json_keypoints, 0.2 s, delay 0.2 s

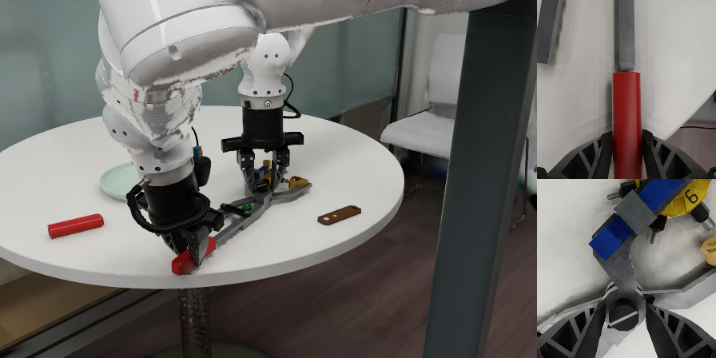R 387 -13 34, 0 0 -100, -64 -77 0, 36. L 348 227 20, 2 -25 -97, -100 -9 0, 20. Camera -180 770 465, 53 -75 -39, -82 -58 0
{"right": {"points": [387.4, -12.5, 154.1, 405.0, 9.0, 34.0, 369.0, -34.0, 34.1]}, "left": {"points": [345.3, 257.8, 135.8, 328.1, 225.7, 19.7, 367.8, 229.3, 19.7]}}

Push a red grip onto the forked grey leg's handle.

{"right": {"points": [387.2, -12.6, 154.1, 393.3, -4.9, 34.1, 380.4, -20.3, 34.1]}, "left": {"points": [345.2, 248.7, 135.7, 338.0, 217.5, 19.7, 357.9, 219.4, 19.6]}}
